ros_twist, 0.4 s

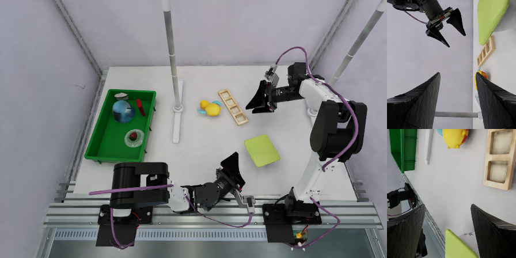R 389 -191 135, 22 83 -52, 23 -56 -80, 63. L 164 -104 136, 66 -75 -3, -5 0 -100, 49. Camera -118 20 847, 50 3 -87, 0 -100 -4

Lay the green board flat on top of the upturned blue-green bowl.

right_twist: {linear: {x: 0.000, y: 0.000, z: 0.000}, angular: {x: 0.00, y: 0.00, z: 0.00}}
right_gripper: {position: 0.064}
left_twist: {linear: {x: 0.015, y: -0.023, z: -0.026}, angular: {x: 0.05, y: -0.05, z: -0.06}}
left_gripper: {position: 0.048}
